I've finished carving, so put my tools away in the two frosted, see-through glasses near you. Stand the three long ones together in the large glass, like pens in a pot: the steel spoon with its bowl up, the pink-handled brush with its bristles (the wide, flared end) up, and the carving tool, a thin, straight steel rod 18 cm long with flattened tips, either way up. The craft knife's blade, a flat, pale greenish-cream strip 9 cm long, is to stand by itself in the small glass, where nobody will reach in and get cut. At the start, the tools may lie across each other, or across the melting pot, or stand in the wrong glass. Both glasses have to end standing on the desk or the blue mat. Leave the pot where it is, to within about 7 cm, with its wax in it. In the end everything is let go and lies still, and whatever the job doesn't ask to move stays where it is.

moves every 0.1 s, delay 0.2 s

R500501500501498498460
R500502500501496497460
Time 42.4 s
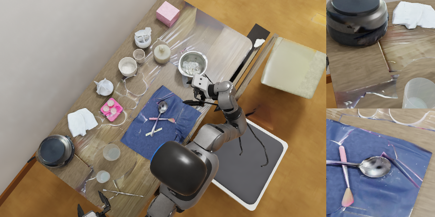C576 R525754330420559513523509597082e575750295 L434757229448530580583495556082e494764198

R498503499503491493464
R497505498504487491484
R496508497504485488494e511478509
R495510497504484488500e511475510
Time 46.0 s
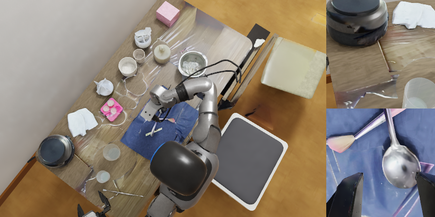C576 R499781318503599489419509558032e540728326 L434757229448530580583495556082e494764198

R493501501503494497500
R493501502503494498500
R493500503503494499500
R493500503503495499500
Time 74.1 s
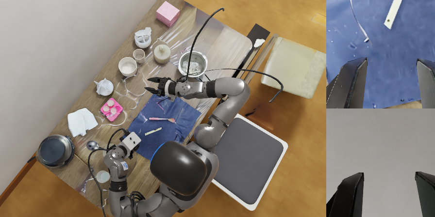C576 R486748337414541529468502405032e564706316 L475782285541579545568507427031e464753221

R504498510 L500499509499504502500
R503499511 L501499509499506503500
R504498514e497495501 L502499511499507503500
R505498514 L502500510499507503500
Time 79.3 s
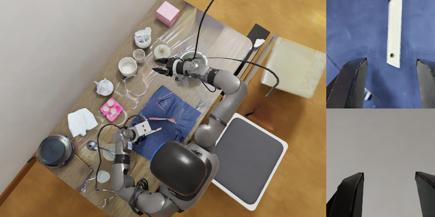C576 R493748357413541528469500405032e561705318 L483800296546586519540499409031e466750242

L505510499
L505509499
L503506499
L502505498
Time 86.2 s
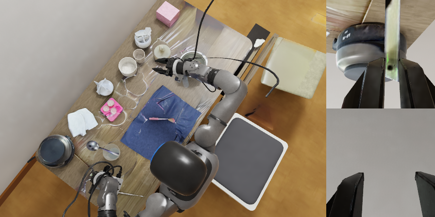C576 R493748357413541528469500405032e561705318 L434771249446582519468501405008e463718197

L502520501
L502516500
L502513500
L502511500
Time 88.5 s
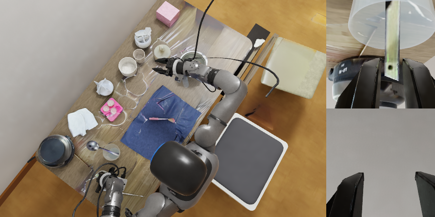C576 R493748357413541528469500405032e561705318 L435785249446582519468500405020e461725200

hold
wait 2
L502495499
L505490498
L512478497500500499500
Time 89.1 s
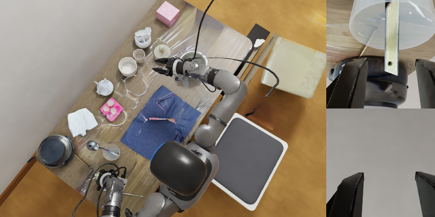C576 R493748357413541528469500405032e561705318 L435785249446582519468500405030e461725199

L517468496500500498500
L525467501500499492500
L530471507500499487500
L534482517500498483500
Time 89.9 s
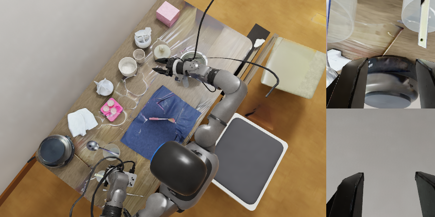C576 R493748357413541528469500405032e561705318 L450770254461590519470507405030e460720201

L529501528500496488500
L517500516500496492500
L517500517500496493500
L520501522500496493500
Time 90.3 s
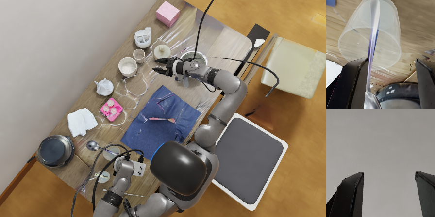C576 R493748357413541528469500405032e561705318 L460771263473595518472510404030e455724213

L527502530501497491500
L515501518500496494500
L515502518499496494500e500495527
L519503522499497493500e502493532
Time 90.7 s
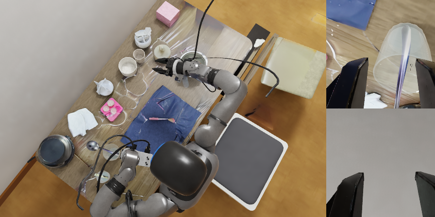C576 R493748357413541528469500405032e561705318 L468772272482597518476513404030e454727224

L527507528499497491500
L517506517499496494500
L516505519500496494500
L519505523500497493500e508499526
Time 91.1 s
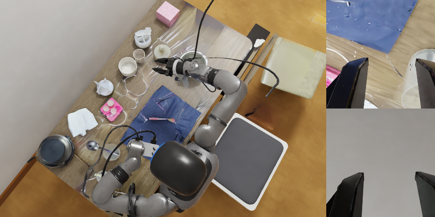C576 R493748357413541528469500405032e561705318 L476773280490598516479514403030e455727235

L526506530501497491500e512500532
L515504520500497495500
L516505520500497494500
L519506525500497493500
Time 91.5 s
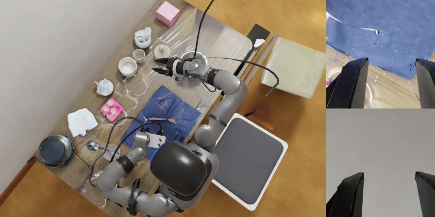C576 R493748357413541528469500405032e561705318 L484776288498599516482516403030e458728244

L527507531501498490500
L517504522501498493500
L516505522501497492500
L519507524501497490500
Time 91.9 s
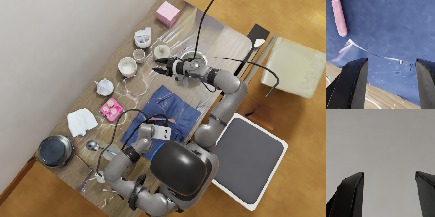C576 R493748357413541528469500405032e561705318 L491779295506599516486516402030e463731251

L523508527501497489500
L516505521501497491500
L512504517501498492500
L512504514501499491500
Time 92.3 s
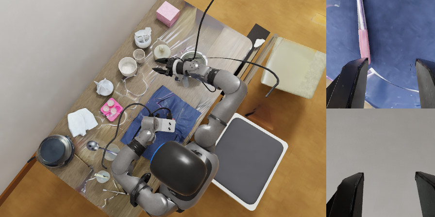C576 R493748357413541528469500405032e561705318 L498783303515597516491518402030e468735256

L512504513501499492500
L511503511501499493500
L509502509501499494500
L508501508501500494500
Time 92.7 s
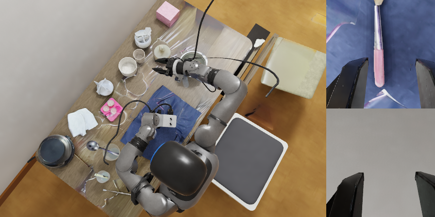C576 R493748357413541528469500405032e561705318 L501785307523596517495518402030e471738258

L507499506501500495500
L507500505501500495500
L507501505501500494500
L508501506501500494500
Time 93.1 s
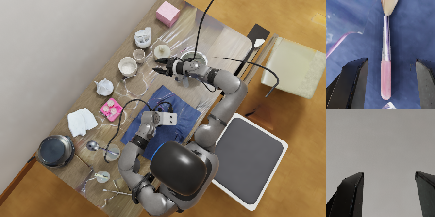C576 R493748357413541528469500405032e561705318 L502787309527595517497519402030e473739259

L507499504501500495500
L505497503501500497500
L504497502
L503497502
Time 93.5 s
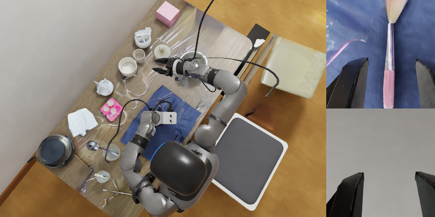C576 R493748357413541528469500405032e561705318 L503788310531593518499519402030e474740259

L503496501
L504496501
L504497501
L502498501
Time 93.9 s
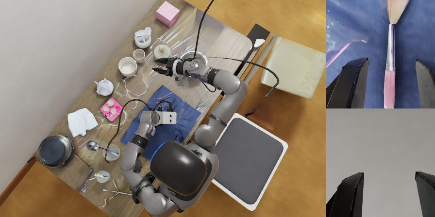C576 R493748357413541528469500405032e561705318 L504788311532593518499520402030e474740259

L501498501
hold
hold
hold
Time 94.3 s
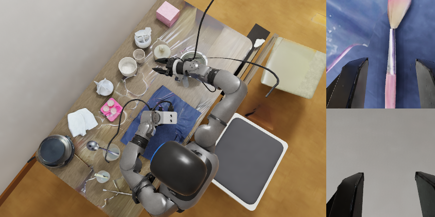C576 R493748357413541528469500405032e561705318 L504788311533593518499520402030e474740259

hold
L502509501
L505518502
L505527503
L503527502
L501524502
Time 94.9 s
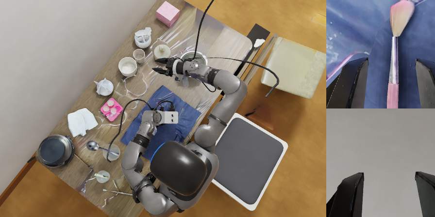C576 R493748357413541528469500405032e561705318 L506790311534592519499520402030e476742260

L500520501
L499513500
L499512499
L500512499
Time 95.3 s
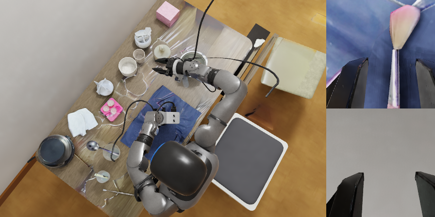C576 R493748357413541528469500405032e561705318 L508797313534592519500520402030e480744261

L501513499
L500512498
L501511498
L501512498
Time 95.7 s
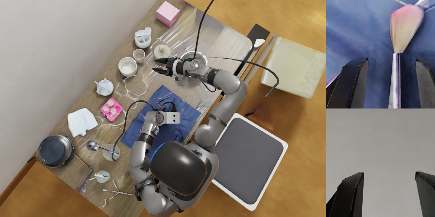C576 R493748357413541528469500405032e561705318 L508800313534592519500521402030e482745261

L501510498
L499507498
L499505498
L500504497
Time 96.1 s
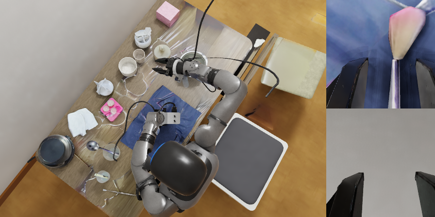C576 R493748357413541528469500405032e561705318 L509802313534592519500521402030e484746261

L500504497
L500504497
L499504497
L499503498
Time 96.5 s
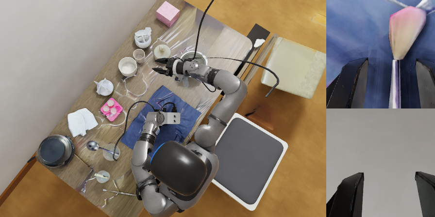C576 R493748357413541528469500405032e561705318 L509802314534592520500521402030e484746262

L499503498
L499503498
L499503498
L499503498
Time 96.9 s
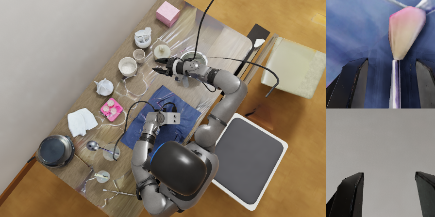C576 R493748357413541528469500405032e561705318 L509802314534592519499521402030e484746262

L499503498
L499503498
L499502498499499501470
L499502498499499501470
L500501499499499500484
hold
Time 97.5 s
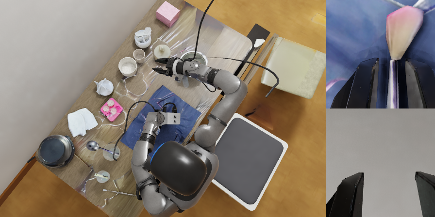C576 R493748357413541528469500405032e561705318 L509803313533592519499520402010e484746262

hold
hold
hold
L500495499
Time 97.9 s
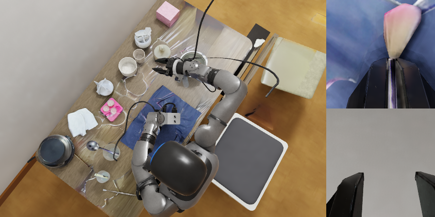C576 R493748357413541528469500405032e561705318 L509803313533593519499520402004e484746261

L499490500
L499482499502498497497
L499474501505495494497
L498472498507491490497
L495473497509488488497
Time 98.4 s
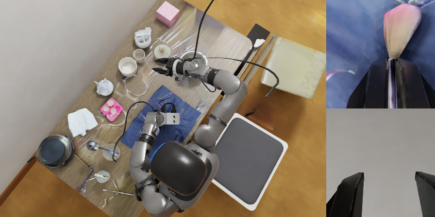C576 R493748357413541528469500405032e561705318 L507800312533592519502520402004e481746260

L494473495510487486497
L490471495511486485497
L486469493512486485497
L483469492512486485497
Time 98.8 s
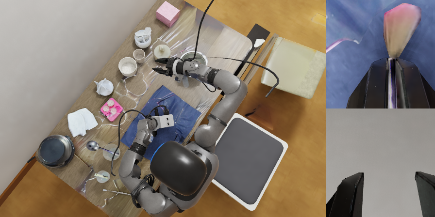C576 R493748357413541528469500405032e561705318 L503794309540586532520526405004e472748251

L478467491513486485497
L475467489513485486497
L472467488513486486497
L473466488513487487497
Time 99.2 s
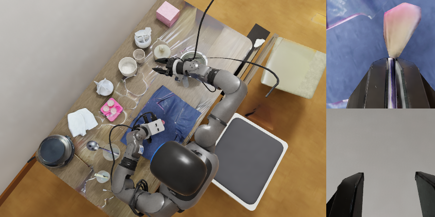C576 R493748357413541528469500405032e561705318 L495787304546575548543529414004e465751238

L482473494510491491497
L481473494510491491497e502504477
L476473491510490490497e504504474
L478478490509491492497
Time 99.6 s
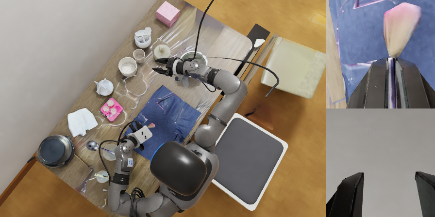C576 R493748357413541528469500405032e561705318 L486779299546563563560530426004e463752225

L475474491510490492497
L474474488511489490497
L476478490509491492497
L476475491510490492497
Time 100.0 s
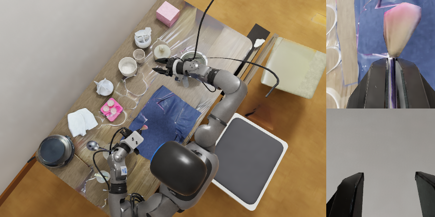C576 R493748357413541528469500405032e561705318 L478774295544553573572527436004e465753217

L472476488510488490497
L477482489508490493497
L477480491510490493497
L474480489510488491497
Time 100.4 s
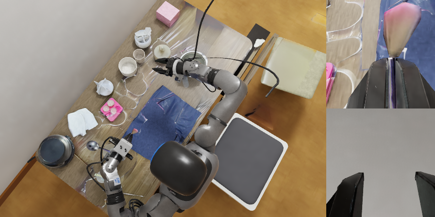C576 R493748357413541528469500405032e561705318 L469769290539542582583523449004e467753209

L478484490508490493497
L479483492508490493497
L480485492508489493497
L480487491507489493497
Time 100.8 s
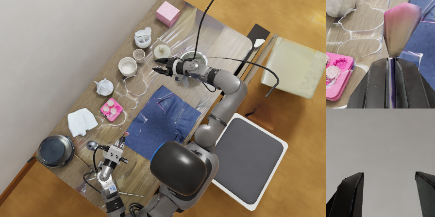C576 R493748357413541528469500405032e561705318 L463765287533531589590517461004e469753205

L483488492508490493497
L484488493508490493497
L486489494507491494497
L489490496506493496497
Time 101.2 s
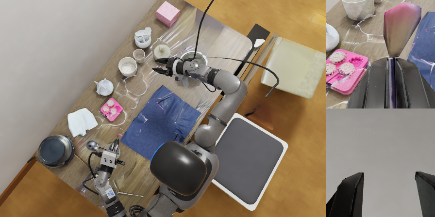C576 R493748357413541528469500405032e561705318 L457763284524522594596510473004e471754202

L490492496506493496497e508507498
L491494496507492494497
L490495495506491494497
L491496496504493497497
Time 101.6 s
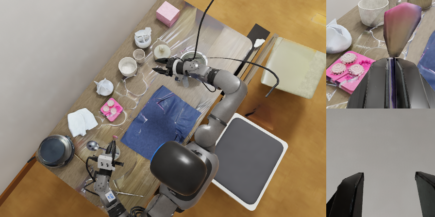C576 R493748357413541528469500405032e561705318 L454762282517515597598504482004e474755201

L494495497504494497497
L495496498504495497497
L497496498504496498497
L498494499503498500497
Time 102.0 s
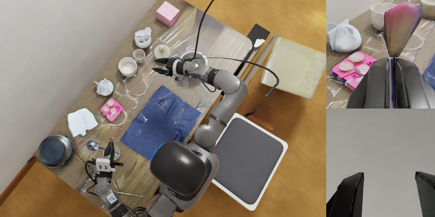C576 R493748357413541528469500405032e561705318 L451763281509511599600498491004e477758201

L498495499
L499495499
L499495499
L499495499
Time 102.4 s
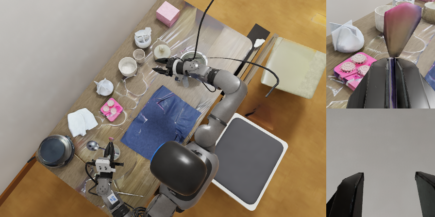C576 R493748357413541528469500405032e561705318 L451763281507509599600496493004e478758201

L499496500
L500497500
hold
hold
hold
